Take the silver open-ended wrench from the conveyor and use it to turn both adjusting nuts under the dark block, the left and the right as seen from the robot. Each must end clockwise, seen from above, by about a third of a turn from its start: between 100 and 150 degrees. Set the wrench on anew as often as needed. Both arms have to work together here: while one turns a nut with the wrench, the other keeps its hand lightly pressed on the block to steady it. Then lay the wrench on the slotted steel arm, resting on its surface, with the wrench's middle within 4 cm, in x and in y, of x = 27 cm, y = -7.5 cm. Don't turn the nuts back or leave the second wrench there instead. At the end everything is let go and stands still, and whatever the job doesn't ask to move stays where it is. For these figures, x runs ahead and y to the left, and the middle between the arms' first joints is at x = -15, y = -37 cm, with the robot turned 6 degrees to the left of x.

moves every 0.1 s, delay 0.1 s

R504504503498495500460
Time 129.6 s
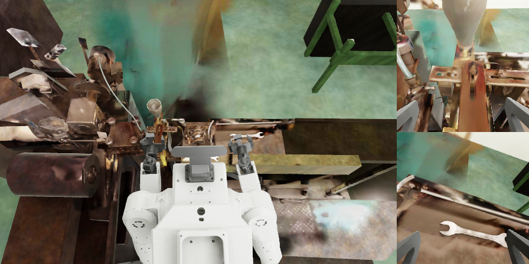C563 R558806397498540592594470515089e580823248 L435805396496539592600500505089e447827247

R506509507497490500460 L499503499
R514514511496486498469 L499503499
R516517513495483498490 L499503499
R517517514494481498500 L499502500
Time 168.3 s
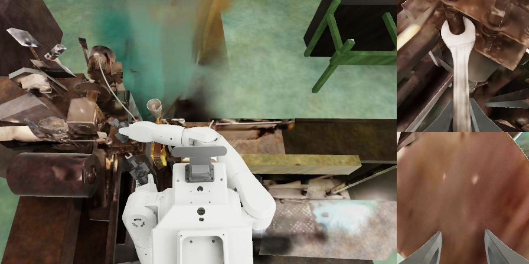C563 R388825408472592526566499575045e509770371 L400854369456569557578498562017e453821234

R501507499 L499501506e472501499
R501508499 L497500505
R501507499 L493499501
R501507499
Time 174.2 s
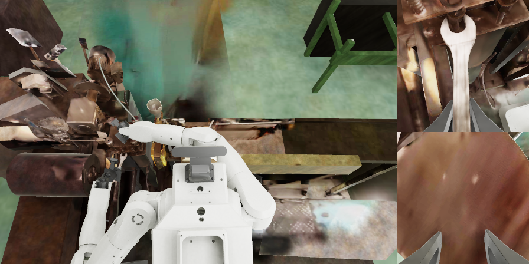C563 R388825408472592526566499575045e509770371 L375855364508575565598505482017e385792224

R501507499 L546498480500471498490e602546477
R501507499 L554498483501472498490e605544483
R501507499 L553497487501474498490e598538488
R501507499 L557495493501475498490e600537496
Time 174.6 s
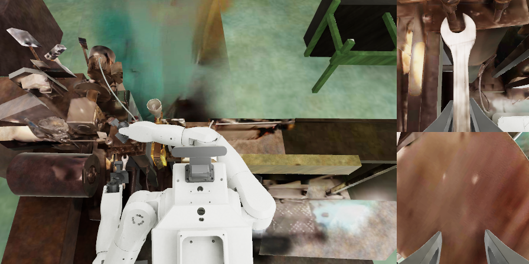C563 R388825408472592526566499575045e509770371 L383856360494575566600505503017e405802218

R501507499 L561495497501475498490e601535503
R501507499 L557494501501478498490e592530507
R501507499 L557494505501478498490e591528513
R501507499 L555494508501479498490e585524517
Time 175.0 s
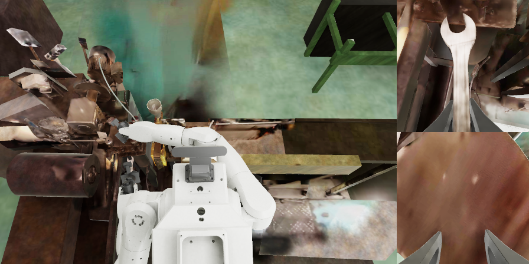C563 R388825408472592526566499575045e509770371 L397856359481575564597505523017e427810218

R501507499 L551494509500481498490e574519518
R501507499 L536495508500487498490e545512513
R501507499 L526495511501489498490e534510515
R501507499 L514497510501490500490
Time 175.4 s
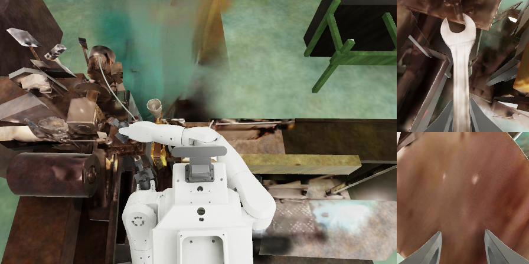C563 R388825408472592526566499575045e509770371 L414855362470575558590502543017e450816224

R501507499 L508498509500490501490
R501507499 L512500508500492499490e509506512
R501507499 L512501506500495498490e493504506
R501507499 L500499506
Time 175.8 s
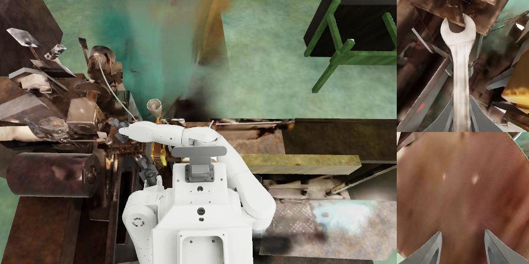C563 R388825408472592526566499575045e509770371 L419856366465576555585501553017e456819229

R501507499 L488497505
R501507499 L493498505
R501507499 L497499505e481502503
R501507499 L495500505e478502502
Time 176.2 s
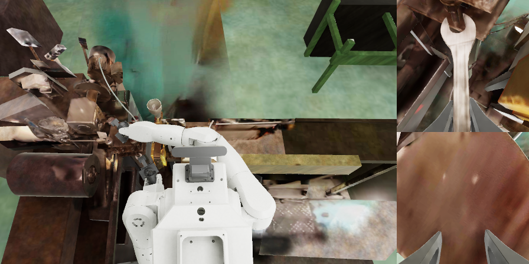C563 R388825408472592526566499575045e509770371 L416855367462575554584503555017e453820231

R501507499 L493499505
R501507499 L496498503
R501507499
R501507499
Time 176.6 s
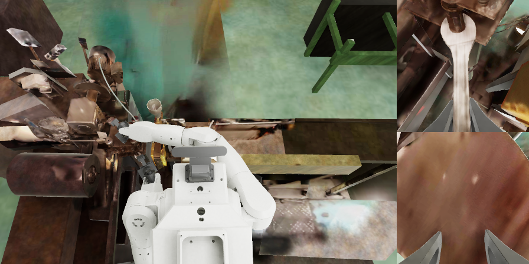C563 R388825408472592526566499575045e509770371 L414854368462575554584504554017e447821232

R501507499
R501507499
R501507499
R501507499
R501507499
R501507499 L498500503
R501507499 L496499505499500500490
R501507499 L496499505
R501507499 L495498506499499500490
R501507499 L495500505
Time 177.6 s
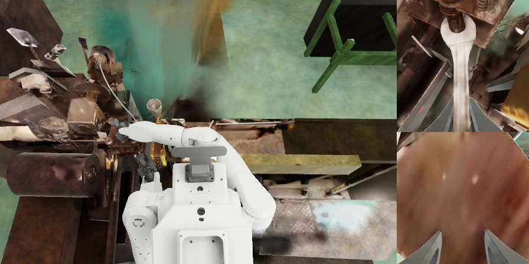C563 R388825408472592526566499575045e509770371 L413854370462576553584504554017e447822234

R501507499 L495500505e493503507
R501507499 L496500505e490503505
R501507499 L494500506
R501507499 L494499505
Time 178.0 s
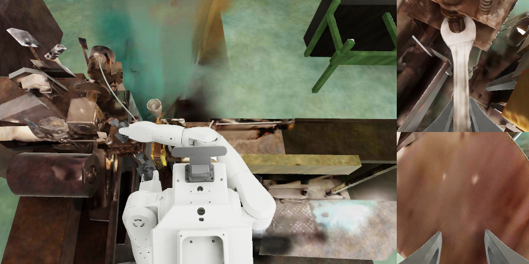C563 R388825408472592526566499575045e509770371 L412854371463577552584504555017e446823236

R501507499 L495500506
R501507499 L495500506
R501507499 L495500505500499500490
R501507499 L497499503
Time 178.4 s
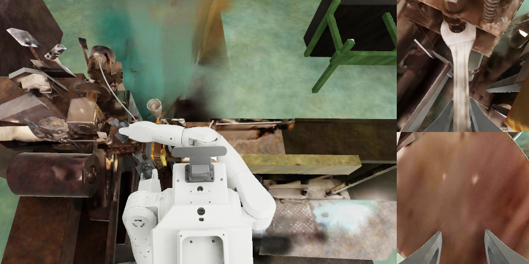C563 R388825408472592526566499575045e509770371 L410854373462577552583504555017e445824238

R501507499 L498499503e496501502
R501507499 L498499502e494501501
R501507499 L497499502
R501507499 L497500502
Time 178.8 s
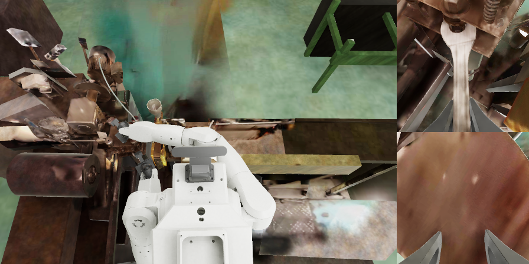C563 R388825408472592526566499575045e509770371 L410854373462577551583504555017e443824238

R501507499 L498500502
R501507499 L498500502
R501507499 L498499502
R501507499 L493499500498506503490
R501507499 L488499498496512506490
R501507499 L484498497496517507490
R501507499 L482497497497518506490
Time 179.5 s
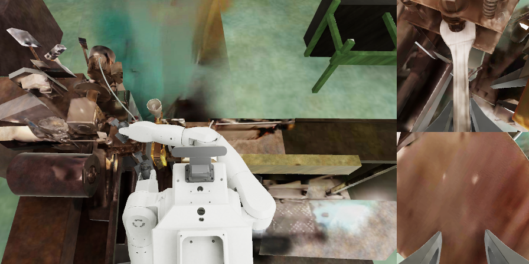C563 R388825408472592526566499575045e509770371 L408855371465578552589510544017e433821235

R501508499 L481496497499519505490e414470487
R501507499 L480495498500520504490e404460489
R501507499 L478495499501523503490e396449492
R501507499 L475495499501526503490e390437496
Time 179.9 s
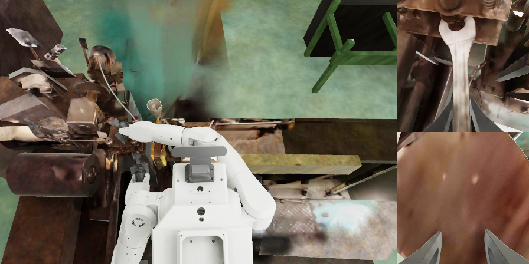C563 R388825408472592526566499575045e509770371 L404855369472578556595514529017e414814231

R501507499 L473495499501529502490e387427501
R501507499 L471495500501531502490e387419506
R501507499 L469495502501533502490e391414511
R501507499 L468494503501536502490e397413516
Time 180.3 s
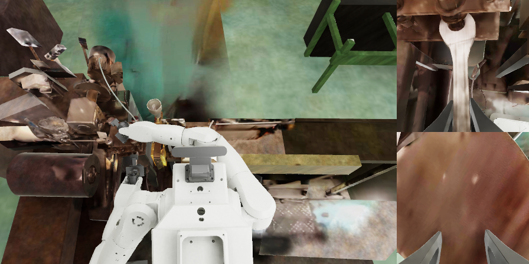C563 R388825408472592526566499575045e509770371 L399855368482578560598514511017e393802229

R501507499 L467494505501537503490e407415520
R501507499 L466494506501539503490e418421522
R501507499 L466494509501539503490e430430524
R501507499 L467494510501538503490e443441526
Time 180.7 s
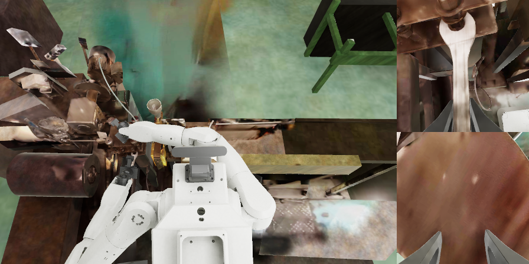C563 R388825408472592526566499575045e509770371 L393855368499578563598513486017e375787230

R501507499 L470494512501536503490e455454526
R501507499 L473494513501532503490e467469525
R501507499 L479494513502526502490e479482523
R501507499 L484495513502520501490
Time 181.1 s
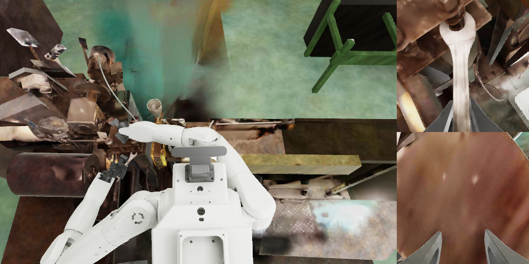C563 R388825408472592526566499575045e509770371 L383855371523578558583515447017e361773238

R501507499 L492496509502510500490
R501507499 L497496505501503500490e500503503
R501507499 L504498499499494496490e516521488
R501507499 L508500496497487491490
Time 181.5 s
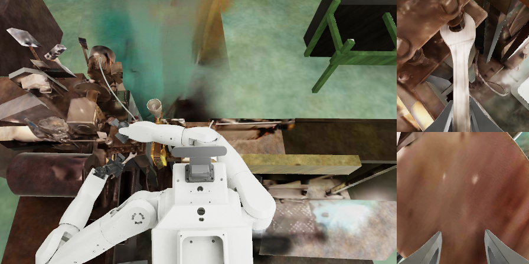C563 R388825408472592526566499575045e509770371 L380854372530578554576515437017e358772241

R501507499 L511501489498481490490
R501507499 L512502484499480493490e547538464
R501507499 L514501480500480497490e558542459
R501507499 L516502476500477498490e568543456
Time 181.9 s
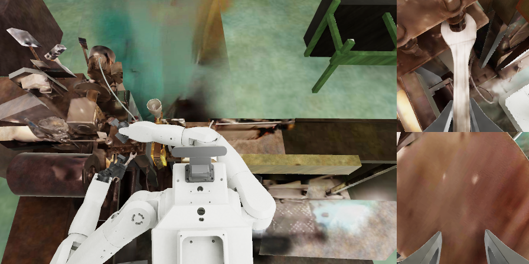C563 R388825408472592526566499575045e509770371 L384855367524577558589506455017e371783231

R501507499 L523499477501474498490e577543457
R501507499 L527498476501471498490e586544459
R501507499 L532498480501469499490e594547465
R501507499 L537499483501467499490e603549472
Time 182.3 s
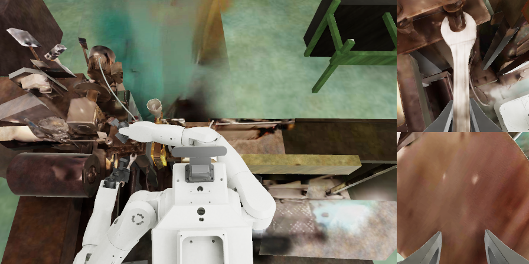C563 R388825408472592526566499575045e509770371 L388855363513577563596506473017e386792223

R501508499 L541498487501466499490e612551481
R501507499 L544498491500464498490e620552489
R501507499 L546497496500462498490e628552499
R501507499 L548495501500461499490e636551509
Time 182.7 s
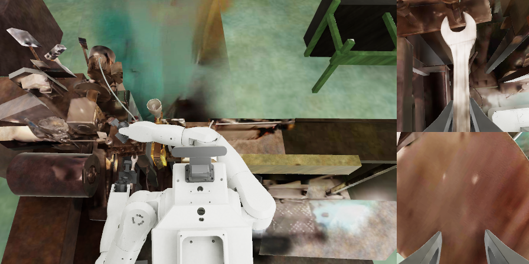C563 R388825408472592526566499575045e509770371 L396856360499577564600506495017e406802218

R501507499 L551495505500460499490e643549520
R501507499 L552494508500460498490e642543527
R501507499 L546494509500465498490e619535526
R501507499 L545493511500467498490e609529530
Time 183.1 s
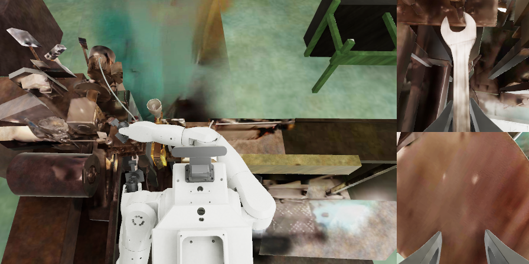C563 R388825408472592526566499575045e509770371 L402856361483576563598506519017e428811220

R501507499 L542493512500470498490e595524531
R501507499 L537493513501474498490e576518530
R501507499 L531494512501480497490e556513525
R501507499 L522496510501488497490e529508517
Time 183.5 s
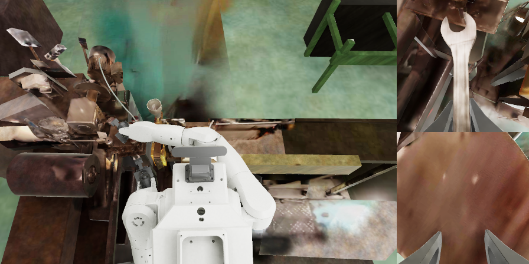C563 R388825408472592526566499575045e509770371 L411856364465576555588507546017e450818227

R501507499 L507497508501495498490
R501507499 L493498505
R501507499 L492500501e479502501
R501507499 L498500504500499500490e476503502
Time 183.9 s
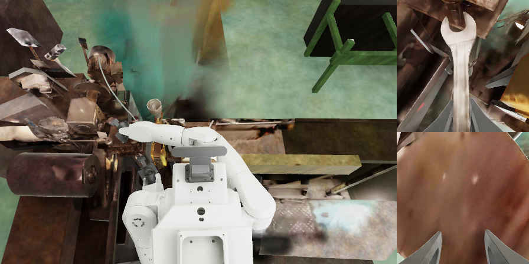C563 R388825408472592526566499575045e509770371 L415855366463577552584504554017e456820232

R501507499 L497499507
R501507499 L496499504
R501507499 L500499502
R500507499 Le495500500
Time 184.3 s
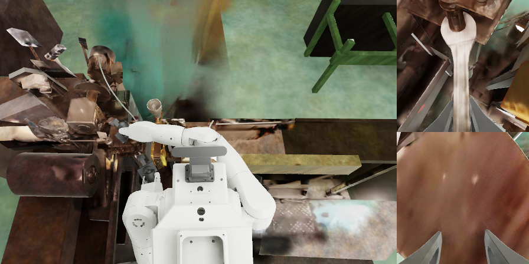C563 R388825408472592526566499575045e509770371 L414854369463576553585504553017e450821233

R501507499 Le495500499
R501507499
R501507499
R501507499
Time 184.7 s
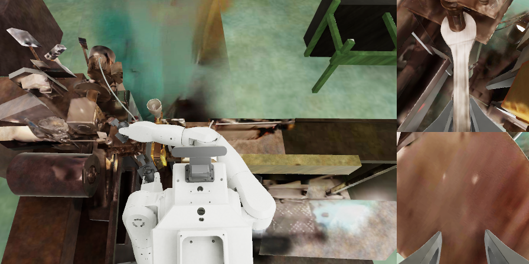C563 R388825408472592526566499575045e509770371 L414854368463577553584504554017e450821233

R501507499
R501507499
R501507499
R501507499
R501507499 L498500502
R501507499 L497501504500500501490
R501507499 L496501505
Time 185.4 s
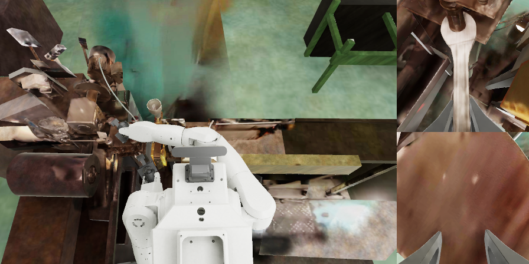C563 R388825408472592526566499575045e509770371 L414854369463577553584504554017e449821233

R501507499 L495500506
R501507499 L494499507500499501490
R501507499 L495500505e490503507
R501507499 L494500505e488503506
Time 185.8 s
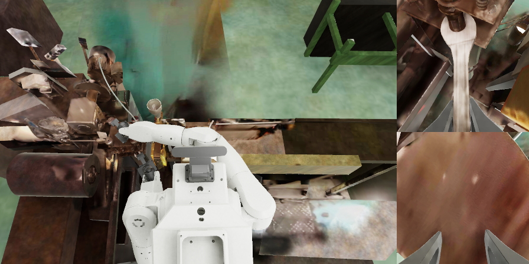C563 R388825408472592526566499575045e509770371 L413855370462576552584504554017e448822235

R501507499 L491499507
R501507499 L491499507
R501507499 L500500500500500500490
R501507499 L500500500
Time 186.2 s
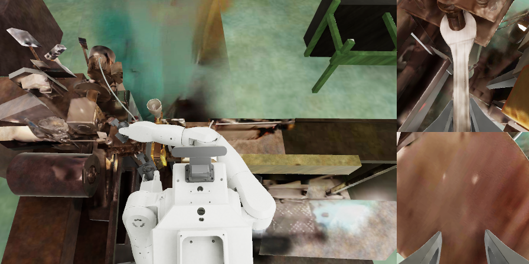C563 R388825408472592526566499575045e509770371 L413855370463577551584505554017e446822235

R501507499
R501507499
R501507499
R501507499 L501501498
R501507499 L503501496
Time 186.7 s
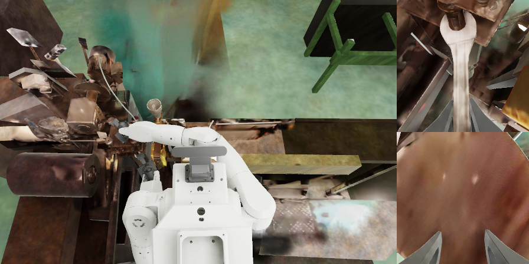C563 R388825408472592526566499575045e509770371 L413855370463577551584505554017e446822235

R501507499 L505501494
R501507499 L505500495
R501507499 L504500497
R501507499 L501499498
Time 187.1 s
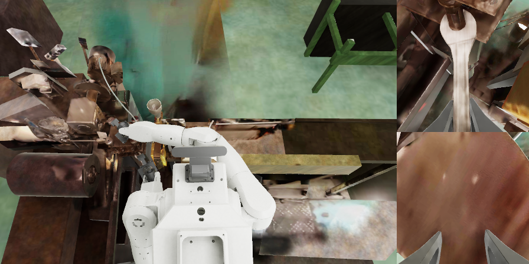C563 R388825408472592526566499575045e509770371 L414856369462577551584505554017e446822234

R501507499
R501507499
R501507499
R501507499
R501507499
R501507499
R501507499
R501507499
R501507499 L498501502
R501507499 L495501503
R501507499 L495502504499500501490
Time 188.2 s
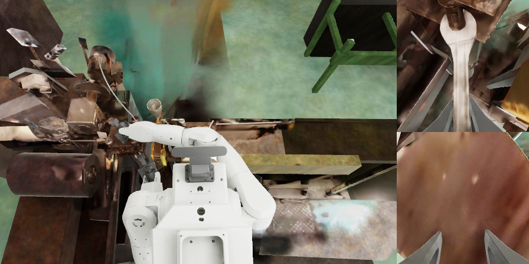C563 R388825408472592526566499575045e509770371 L414856369462577551584505554017e447822233

R501507499 L494501505
R501507499 L494500506
R501507499 L494500505
R501507499 L494500506
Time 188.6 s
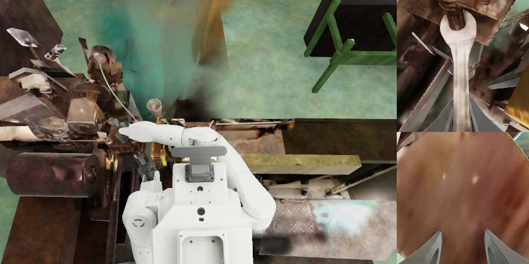C563 R388825408472592526566499575045e509770371 L412856370462577551584506554017e446822235

R501507499 L495501506
R501507499 L494500506
R501507499 L494500506
R501507499 L494500507
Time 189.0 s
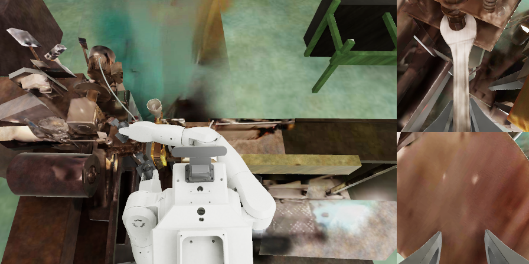C563 R388825408472592526566499575045e509770371 L410856372462577551584506554017e445823237

R501507499 L494500506
R501507499 L496500504
R501507499 L496500504
R501507499 L496499504
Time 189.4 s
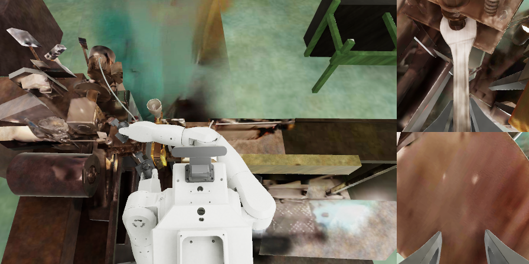C563 R388825408472592526566499575045e509770371 L410856372462578550584507554017e443824238

R501507499 L496499504
R501507499 L497499504
R501507499 L496499504
R501507499 L496499504
R501507499 L496499504
R501507499 L491498501498506503490
R501507499 L485498499495513506490
R501507499 L480497497496518507490
R501507499 L479496497498519505490
R501507499 L478495498499521504490e402465488
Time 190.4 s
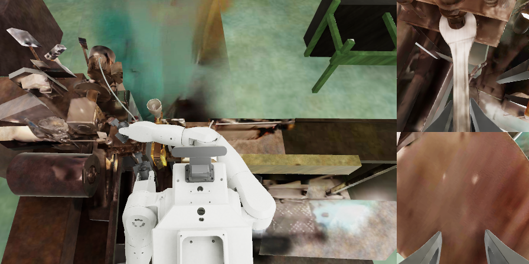C563 R388825408472592526566499575045e509770371 L406857370466579551591514539017e430821235

R501507499 L476495499500523504490e390452491
R501507499 L473495499500526504490e380439495
R501507499 L470495500500530504490e373425499
R501507499 L467495501501534503490e370413505
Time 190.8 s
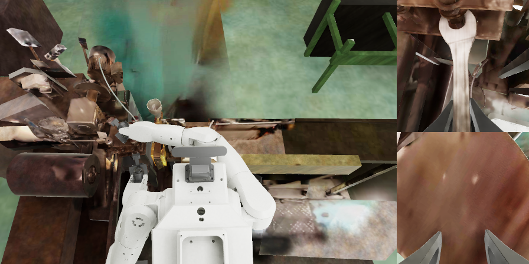C563 R388825408472592526566499575045e509770371 L402857369474579556596516523017e408812230

R501507499 L464495502501537503490e370404512
R501507499 L462494504501540503490e375399518
R501507499 L460494506501543503490e383398523
R501507499 L460493509501546503490e393401528
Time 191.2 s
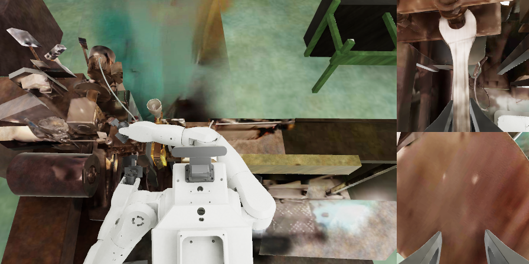C563 R388825408472592526566499575045e509770371 L397857368485579560599515504017e388799229

R501507499 L459493511500548503490e406408532
R501507499 L460492514500549503490e418418535
R501507499 L461491516501549503490e431430538
R501507499 L463491519501547503490e443443540
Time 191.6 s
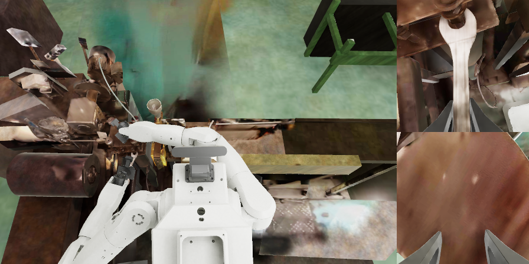C563 R388825408472592526566499575045e509770371 L390857368504578562596515475017e370783232

R501507499 L465492519501544503490e455458540
R501507499 L475492516501531503490e471473531
R501507499 L485492511501516503490e485486518
R501507499 L498495504499499497490
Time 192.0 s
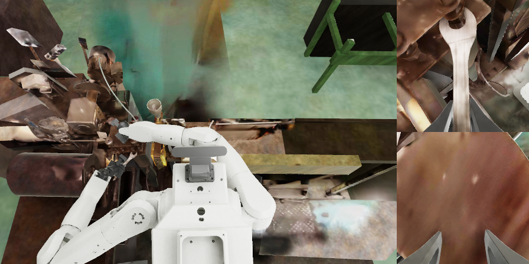C563 R388825408472592526566499575045e509770371 L380857372527579556577517439017e358772241

R501507499 L505497499498490492490
R501507499 L507499494498485491490e532536475
R501507499 L508500491499484493490e542543469
R501507499 L510500486500481495490e551544462
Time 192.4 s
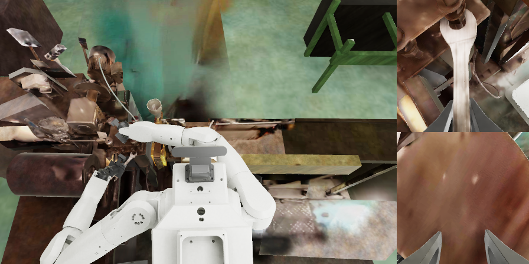C563 R388825408472592526566499575045e509770371 L382856370526579556584509447017e364777237

R501507499 L512500481500479496490e555540460
R501507499 L509499486500485498490e546532470
R501507499 L510499487501485498490e546530473
R501507499 L510498490501485499490e544527477
